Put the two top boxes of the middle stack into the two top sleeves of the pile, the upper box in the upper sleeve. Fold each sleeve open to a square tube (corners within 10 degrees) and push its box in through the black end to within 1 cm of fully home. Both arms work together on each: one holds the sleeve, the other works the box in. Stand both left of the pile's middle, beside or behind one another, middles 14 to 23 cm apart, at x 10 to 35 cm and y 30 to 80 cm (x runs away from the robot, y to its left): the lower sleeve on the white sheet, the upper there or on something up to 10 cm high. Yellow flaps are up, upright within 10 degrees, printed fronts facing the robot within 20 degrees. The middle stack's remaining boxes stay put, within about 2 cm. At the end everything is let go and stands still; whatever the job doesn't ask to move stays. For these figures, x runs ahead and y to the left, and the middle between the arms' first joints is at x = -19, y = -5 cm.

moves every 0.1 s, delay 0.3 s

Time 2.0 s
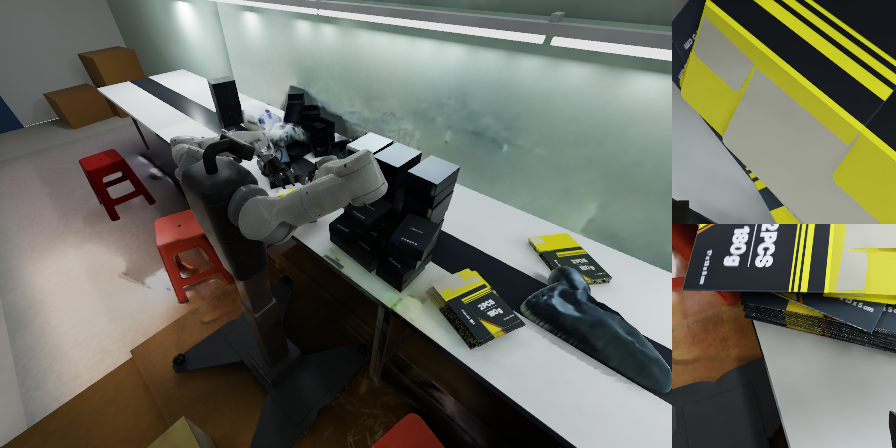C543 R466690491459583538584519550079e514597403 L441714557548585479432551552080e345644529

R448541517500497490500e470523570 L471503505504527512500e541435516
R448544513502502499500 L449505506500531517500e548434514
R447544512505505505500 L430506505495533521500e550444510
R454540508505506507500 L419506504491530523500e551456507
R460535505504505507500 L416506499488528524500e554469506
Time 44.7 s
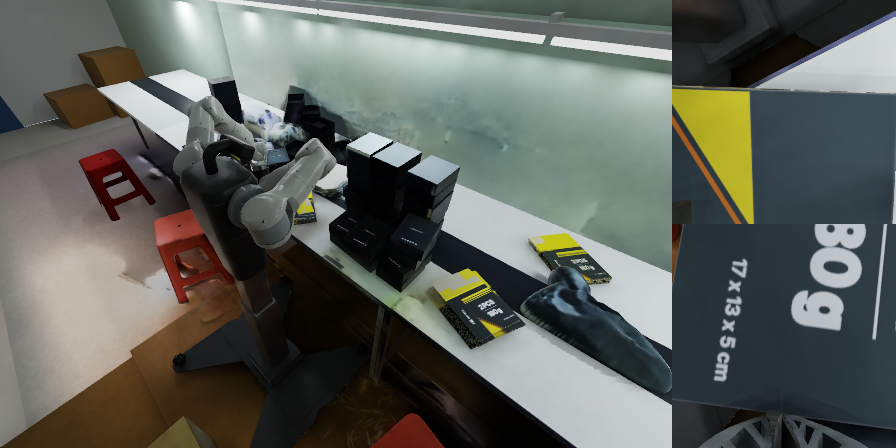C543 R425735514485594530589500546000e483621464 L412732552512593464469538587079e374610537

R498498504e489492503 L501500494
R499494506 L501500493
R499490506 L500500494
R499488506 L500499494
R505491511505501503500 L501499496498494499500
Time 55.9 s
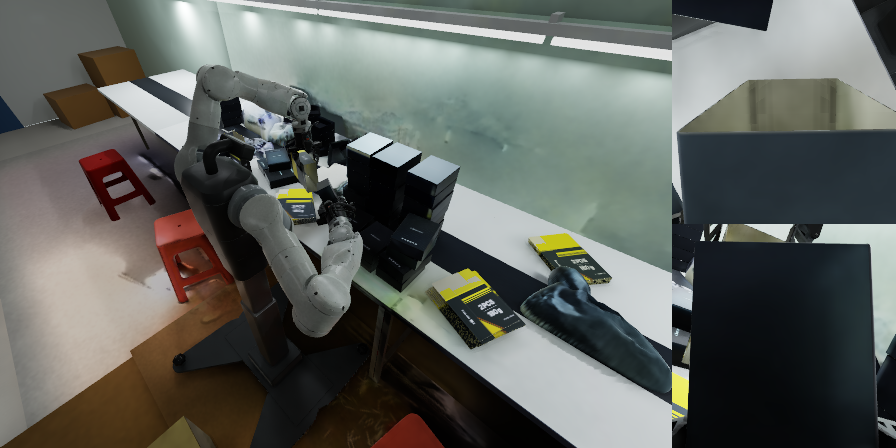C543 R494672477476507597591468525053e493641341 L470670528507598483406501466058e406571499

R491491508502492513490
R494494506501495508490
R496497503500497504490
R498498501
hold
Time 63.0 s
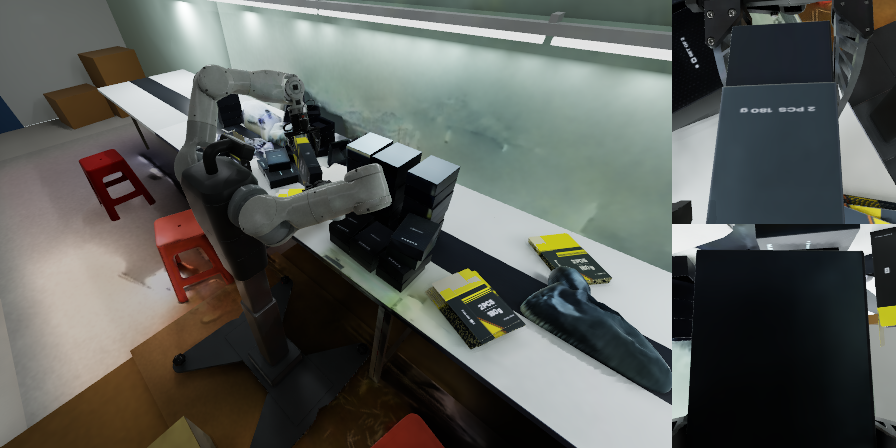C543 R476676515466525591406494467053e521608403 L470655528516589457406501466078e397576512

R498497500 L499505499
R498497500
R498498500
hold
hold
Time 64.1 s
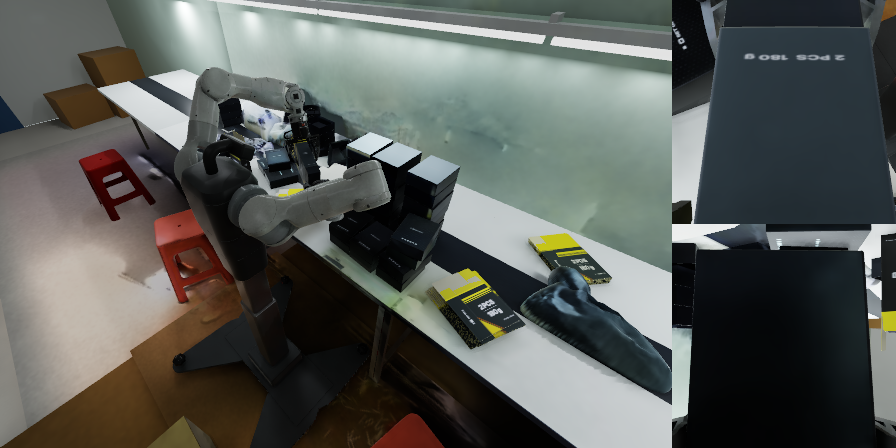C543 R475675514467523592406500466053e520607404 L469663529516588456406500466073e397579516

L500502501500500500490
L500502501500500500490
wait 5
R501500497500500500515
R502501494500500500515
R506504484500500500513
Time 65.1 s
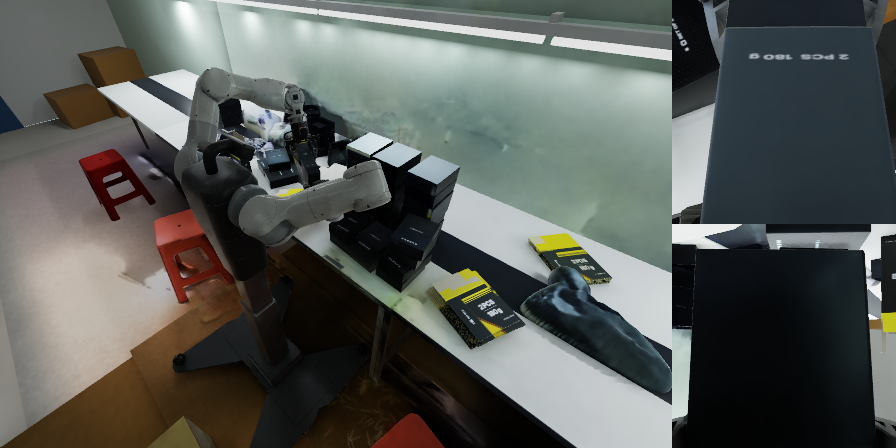C543 R475676514467524591406500466053e520607404 L469664529517588456406501466058e396579516

R509510476 L501498499
R512509475 L501498499
R512507477 L501498499
R517505490 L500498499
R521503502
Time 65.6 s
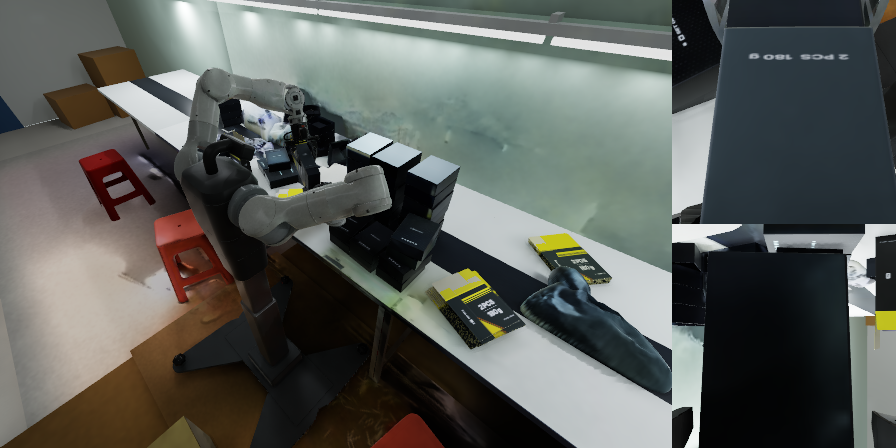C543 R476676508466522591406500465066e520607399 L469665530516588456406500466058e396580517

R516502512
R506502517
R495503521
R492504523
R492503521
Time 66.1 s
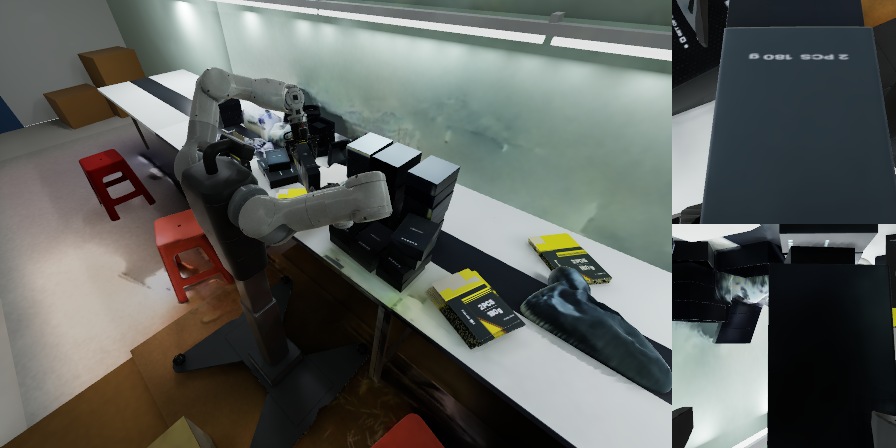C543 R483675508467521592406500466066e520607395 L469664530517588456406501466058e396579516

R493504518
R496506509
R499507502
R501507498
R501507498
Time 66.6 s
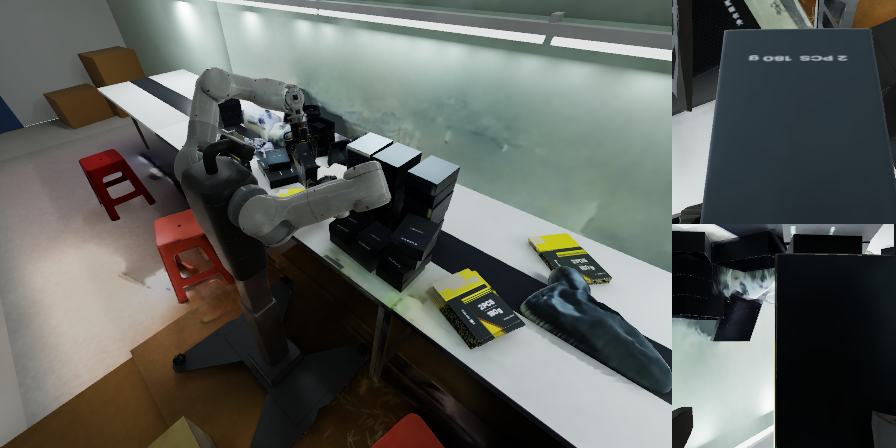C543 R479673518467521592406500466067e520607404 L469664530516588456406500466058e396579516

R501507498
R502507499
R501505499
R501503499
hold
hold
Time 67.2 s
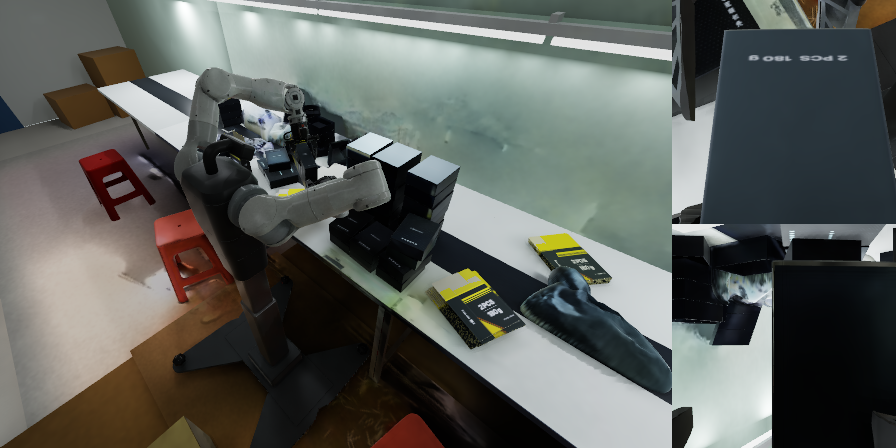C543 R479674519467522592406500466067e520607405 L469664530517588456406500466058e396579516

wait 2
R503498491 L491505506499497500490
R506496483 L481509511499495500490
R510491474 L461517522498490499490
R513487469 L450521528497487498490
R513486471 L436527534496484499490e441516516
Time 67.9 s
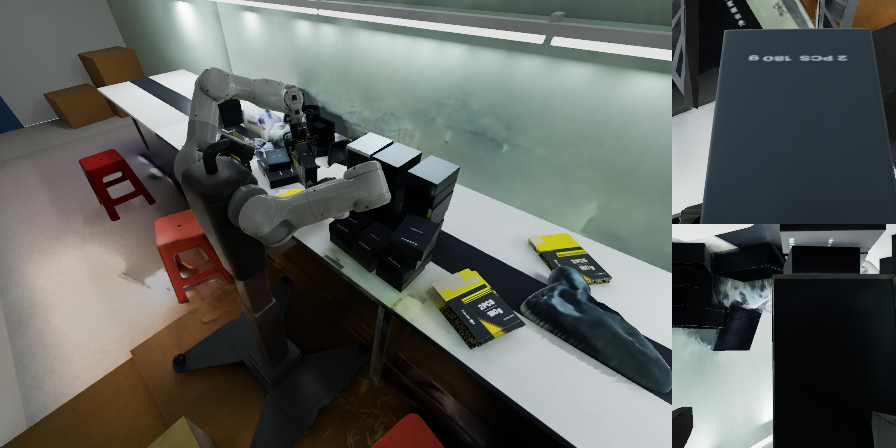C543 R480675516467524591406500466067e520607403 L467665531518588456407501464058e393580517

R512486476 L433529536496482498490e435523515
R509489483 L432530537496481497490
R507491488 L432530537496482498490
R503493495 L432530538497483499490
R501495499 L431531540498483500490e455534502
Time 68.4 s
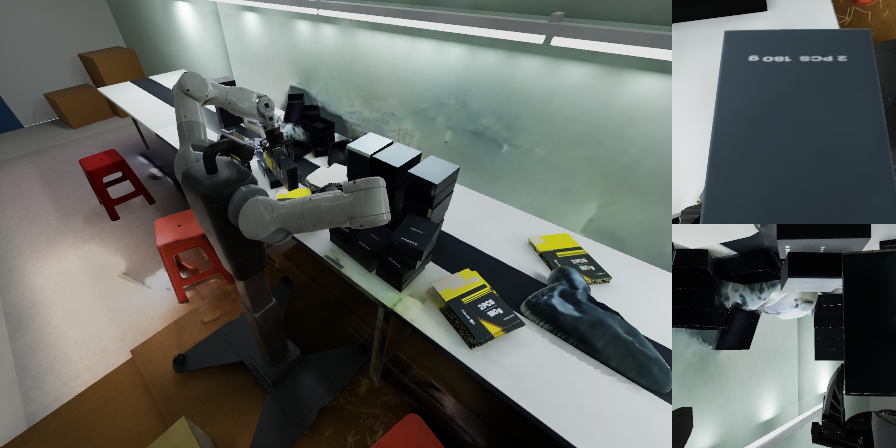C543 R485672502467524591406499466067e519606386 L439678547532585458419501441058e370586523

R499497500 L432531541500485501490e462535502
R499498500 L435531542500485501490
L435532544502487504490
L433535544503489506490
L438533540504491507490
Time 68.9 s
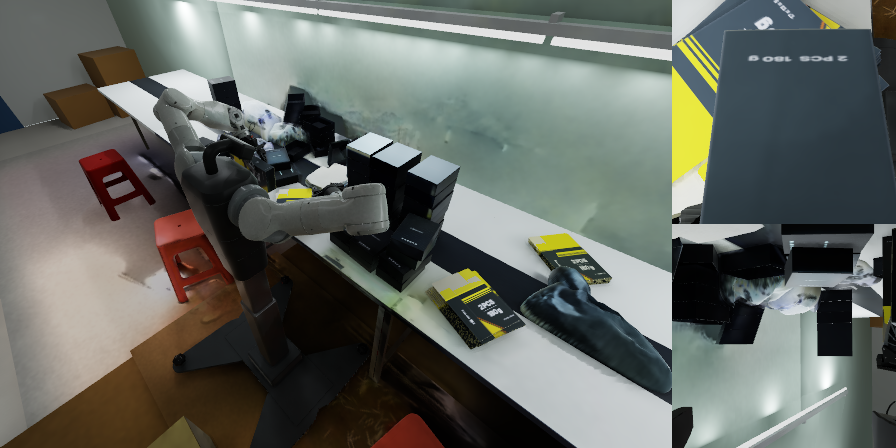C543 R486671500467523592406500466067e518606381 L405693566544583466439500421058e349601525

L444530537504492507490
L458522528503494505490
L468518521502495504490
L494509505507499514490
L515502493512502525490
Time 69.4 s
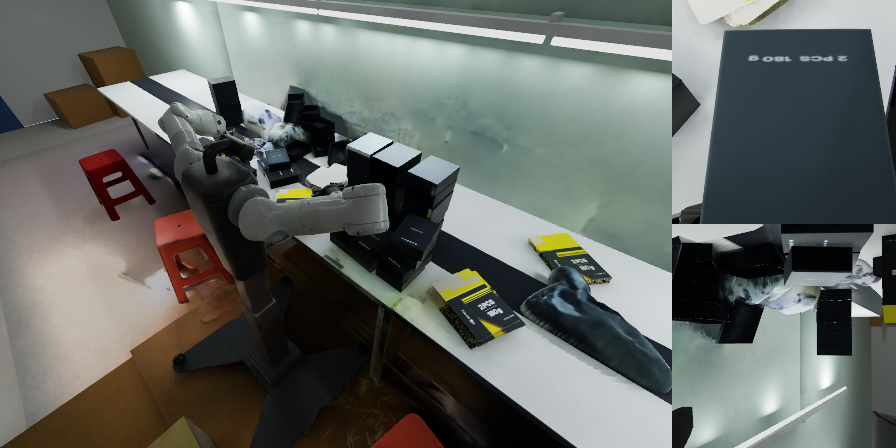C543 R486670500467523592406500466067e518606381 L375709586541588478452500412058e347613529

L539494479516507529490e518439486
L542497472518508533490e537446491
L539505467519512534490
L534512466520516534490
L519519476519516531490
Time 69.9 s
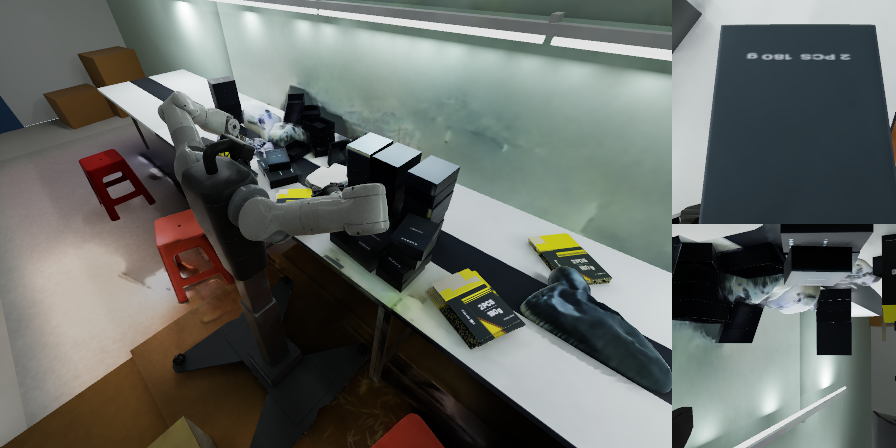C543 R486670500467523592406500466067e518606381 L378712587506600499453502412058e355602528

L507522486517515527490
L492522502515512522490
L484522510513510519490
L480518519512506515490
L482516521509504512490
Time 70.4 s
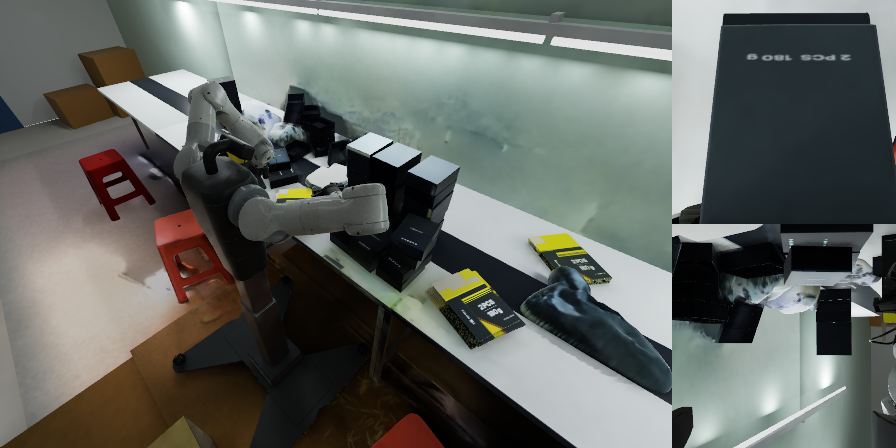C543 R486670500467523592406500466067e518606381 L390717580460583539433503426058e384595531

L486513518507502508490
L491512513505500506490
L495507506502500503490
L498503502e508503499
L498501500e506500499
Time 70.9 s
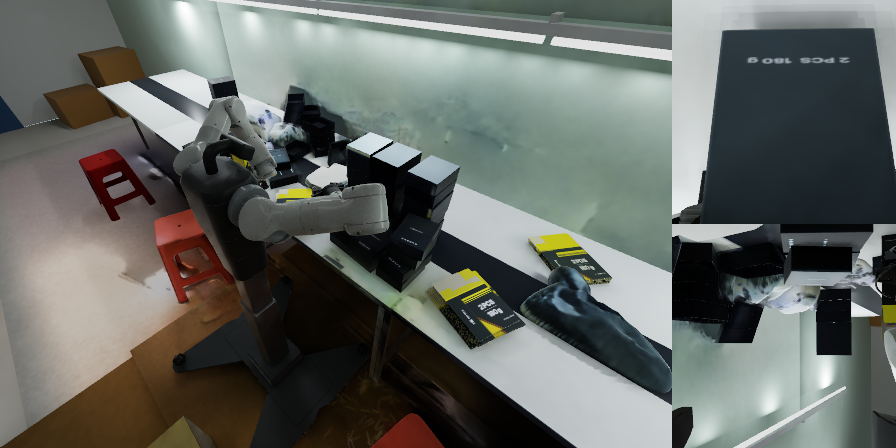C543 R486670500467523592406500466067e518606381 L383724589449565556427501432058e396608535

L498501500
L498501500
L498501500
hold
hold
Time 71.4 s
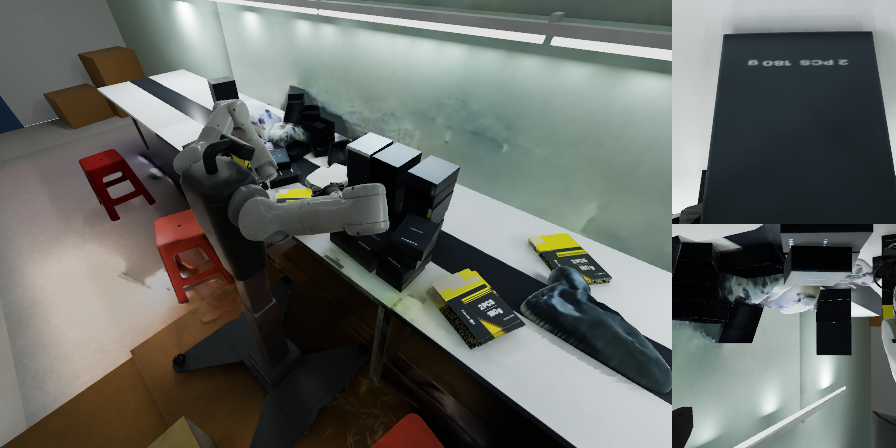C543 R486670500467523592406500466067e518606381 L383725590448564557427501432058e398610535

L499500499500500501522
L500499498500500501522
L505492494500500500516
L509487489
L518477481e518477486
L525471474e523471481
L527469477
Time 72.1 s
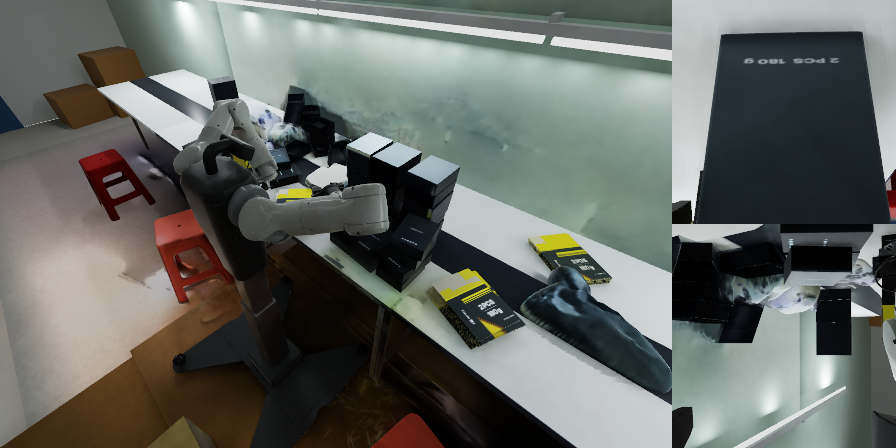C543 R486670500467523592406500466067e518606381 L383724588448564557427500432079e400608534

L522473479
L517481485
L512488490e517488485
L505494495e515494489
L502496500
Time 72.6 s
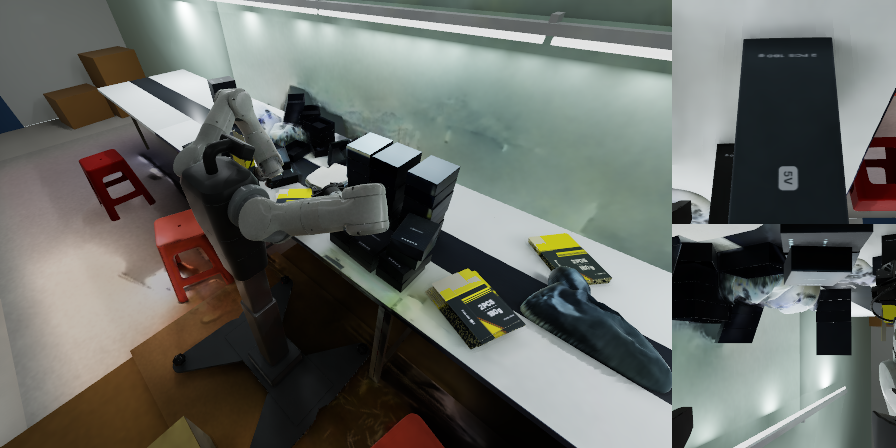C543 R486670500467523592406500466067e518606381 L393712578447564556427500432079e406597527

hold
hold
hold
hold
hold
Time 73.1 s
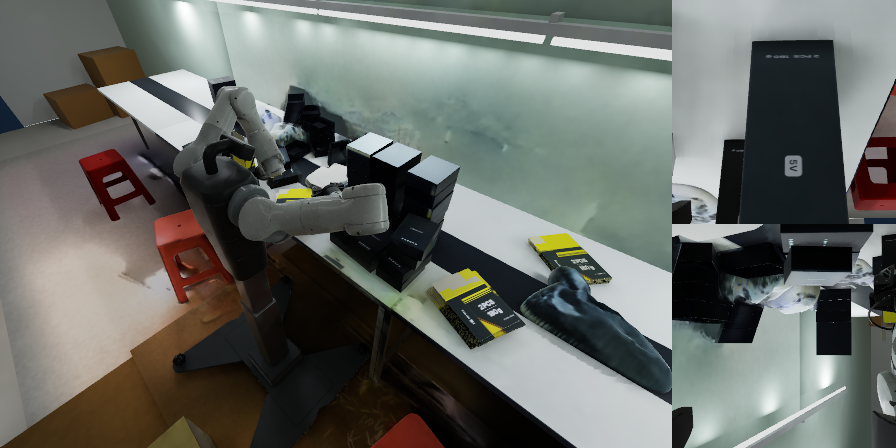C543 R486670500467523592406500466067e518606381 L396710576448564557427500432079e410595524

hold
hold
hold
hold
hold
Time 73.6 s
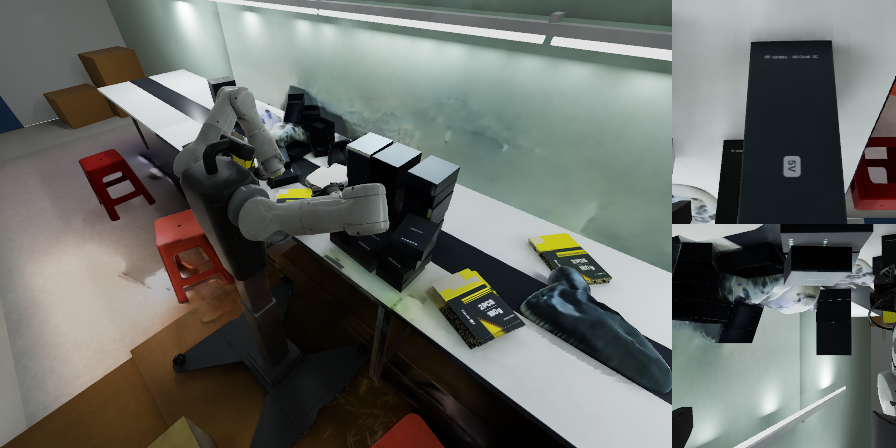C543 R486670500467523592406500466067e518606381 L396710576448564557427500432079e410595524

hold
hold
hold
hold
hold
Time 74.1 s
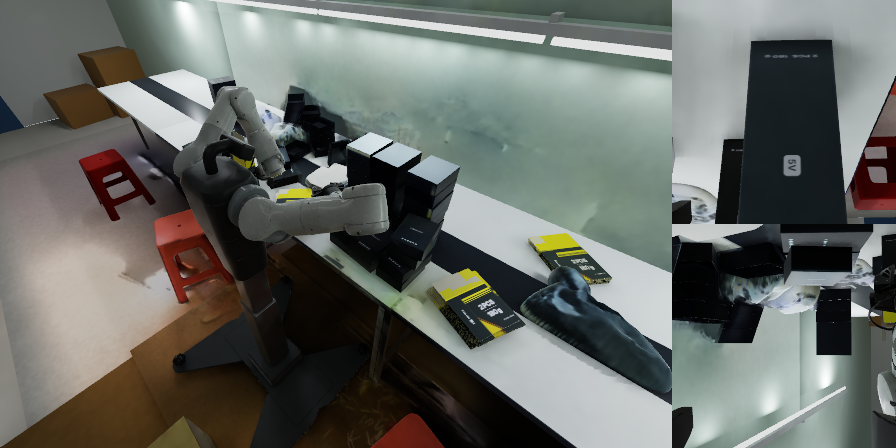C543 R486670500467523592406500466067e518606381 L396710576448564557427500432079e410595524

done
